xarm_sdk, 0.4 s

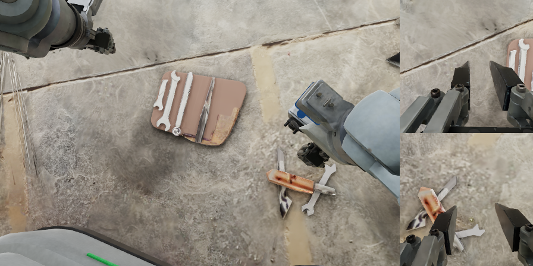R 353 -199 104, 7 19 -98, 94 -35 -1, 44. L 386 214 158, 19 3 -98, 13 -99 -1, 22. Camera 203 -148 855, 13 19 -97, 36 -92 -13
right.set_servo_cartesian([352.6, -199.4, 104.1, -179.7, -11.6, 69.6])
right.set_gripper_position(371)
left.set_servo_cartesian([385.7, 213.9, 157.8, -179.5, -11.1, 7.5])
left.set_gripper_position(188)

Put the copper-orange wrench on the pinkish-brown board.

right.set_servo_cartesian([292.6, -201.8, 63.7, -180.3, 2.9, 89.8])
right.set_gripper_position(361)
left.set_servo_cartesian([396.9, 249.0, 201.8, -179.9, -14.9, 7.6])
left.set_gripper_position(182)
